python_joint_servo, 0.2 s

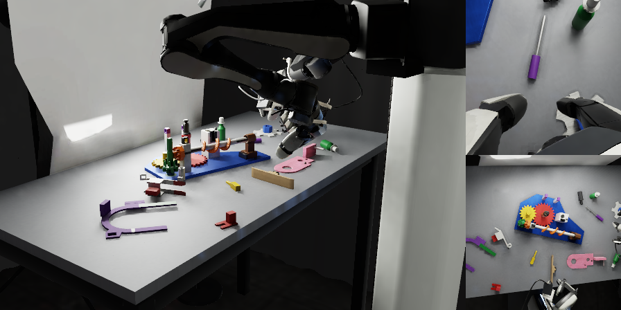R joints -36 -53 65 83 36 -107, 510 -272 84, 15 34 -93, 92 -40 0, 32, tips -12 -101 80, -12 -43 86, -23 -74 14, -41 -74 7, -58 -73 -5. L joints 52 -72 17 126 41 15, 219 26 91, 43 10 -90, 18 -98 -2, 20, tips 13 -95 77, 13 -49 76, 18 -72 14, 35 -73 4, 53 -71 -3. Camera -527 1046 492, 64 -71 -31, -74 -67 0
right.servo_j([-0.633, -0.921, 1.137, 1.449, 0.634, -1.865])
right.gripper.move(0.032)
right.move_thumb(-0.012, -0.101, 0.080)
right.move_index(-0.012, -0.043, 0.086)
right.move_middle(-0.023, -0.074, 0.014)
right.move_ring(-0.041, -0.074, 0.007)
right.move_little(-0.058, -0.073, -0.005)
left.servo_j([0.914, -1.257, 0.294, 2.201, 0.720, 0.260])
left.gripper.move(0.020)
left.move_thumb(0.013, -0.095, 0.077)
left.move_index(0.013, -0.049, 0.076)
left.move_middle(0.018, -0.072, 0.014)
left.move_ring(0.035, -0.073, 0.004)
left.move_little(0.053, -0.071, -0.003)

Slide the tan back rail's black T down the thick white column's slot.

right.gripper.move(0.038)
right.move_thumb(-0.012, -0.100, 0.080)
right.move_index(-0.012, -0.044, 0.085)
left.servo_j([0.975, -1.321, 0.291, 2.230, 0.748, 0.344])
left.gripper.move(0.026)
left.move_thumb(0.014, -0.094, 0.077)
left.move_index(0.014, -0.049, 0.076)
